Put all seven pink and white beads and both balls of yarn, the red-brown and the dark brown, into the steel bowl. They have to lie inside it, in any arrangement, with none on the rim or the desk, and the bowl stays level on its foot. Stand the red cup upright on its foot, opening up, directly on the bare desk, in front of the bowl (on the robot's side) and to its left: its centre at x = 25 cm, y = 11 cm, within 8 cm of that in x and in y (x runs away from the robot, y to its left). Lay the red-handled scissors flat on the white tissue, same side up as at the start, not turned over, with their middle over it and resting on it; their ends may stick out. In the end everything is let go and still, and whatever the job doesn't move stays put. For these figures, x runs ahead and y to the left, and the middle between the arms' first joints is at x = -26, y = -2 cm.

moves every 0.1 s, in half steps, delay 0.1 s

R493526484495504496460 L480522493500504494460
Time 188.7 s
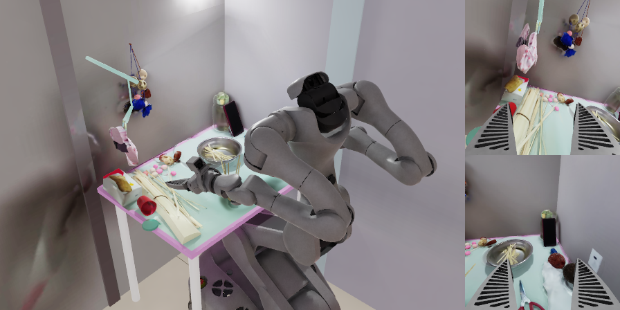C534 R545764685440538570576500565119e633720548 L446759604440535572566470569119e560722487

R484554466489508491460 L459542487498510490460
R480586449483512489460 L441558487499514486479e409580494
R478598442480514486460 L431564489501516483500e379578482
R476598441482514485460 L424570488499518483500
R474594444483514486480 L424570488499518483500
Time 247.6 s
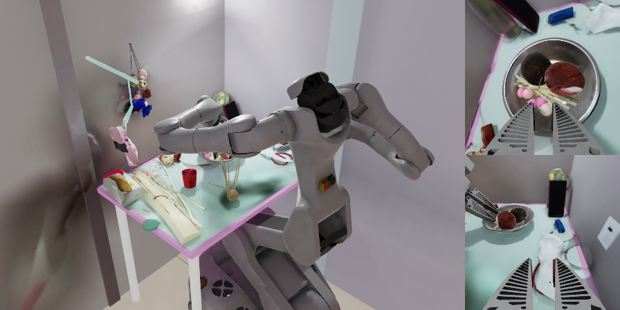C534 R550789689439560552564499577042e645738574 L473799689498587550578532447034e442694577

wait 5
L496468486501498498500
L492438472501494498500
L439444464503472500500
L398466456503454497500
L380494444501446496500e484526445
L377506444500442494500e487518453
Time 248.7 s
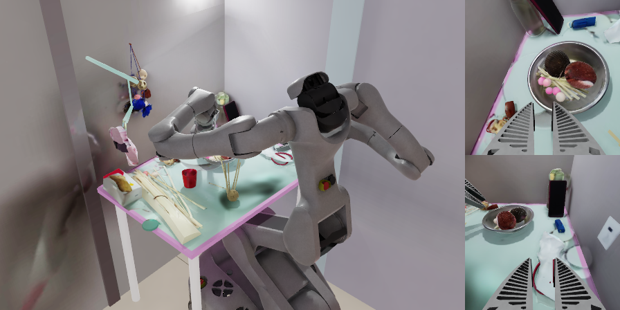C534 R550789689439560552564499577042e645738574 L462786682490585551589531467034e439694569

L367504456504440495500
L371512457504440495500
L376526451502440494500
L375530456504442495500e493500474
L380536457505444497500e495498481
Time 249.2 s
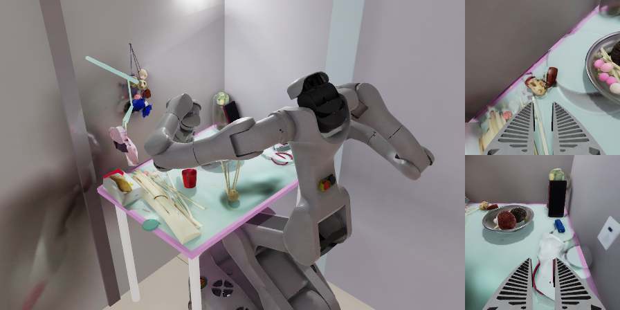C534 R550789689439560552564499577042e645738574 L431789671470585542595526516034e437699560

L377530460507444498500
L402528465505454497500
L425526471503464497500
L459516484501480498500
L478500495502492501500
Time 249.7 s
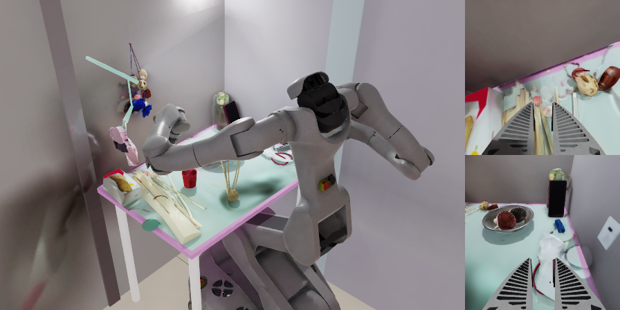C534 R550789689439560552564499577042e645738574 L409796664458585532583521551034e436699558

L493498496e499488502
L494500495e499490502
L493494502
L496498502
L497504497
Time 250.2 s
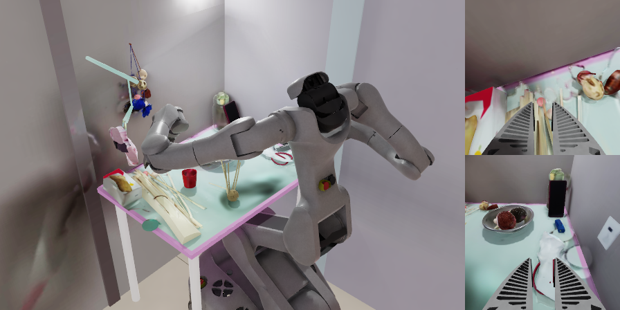C534 R550789689439560552564499577042e645738574 L407795663457585532582521554034e436698558

L497502497
hold
hold
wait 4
L496504505488506495495
L491506508475514489495
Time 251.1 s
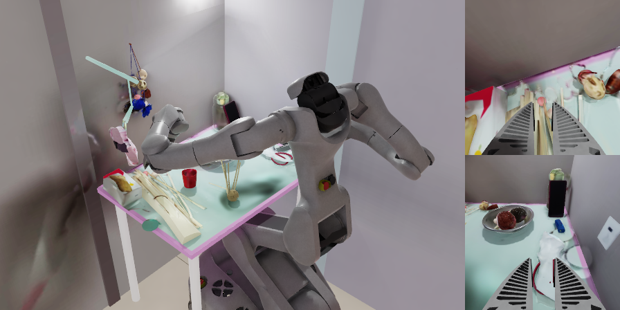C534 R550789689439560552564499577042e645738574 L406796663458585530582522553033e437697560

L494500516473516488500
L496496517478514489500
L494506516487508494500e523456566
L494514513e515472538
L489512517
